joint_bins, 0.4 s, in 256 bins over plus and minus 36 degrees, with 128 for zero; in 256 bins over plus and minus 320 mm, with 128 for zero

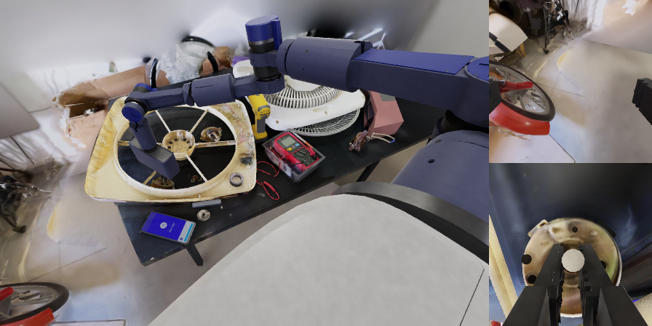R joints -16 87 -1 -45 80 77 119, 545 -157 68, 0 1 -100, -97 -26 0, 8. L joints 73 90 -79 -83 9 44 -16, 591 418 53, 83 -2 -56, 0 -100 3, 82. Base. Head -43 53. Camera 23 -54 739, 44 -41 -80, -68 -73 0

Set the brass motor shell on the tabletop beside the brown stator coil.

129 117 125 113 129 127 132 0 128 128 128 128 128 128 128 255 128 128 128 128 128
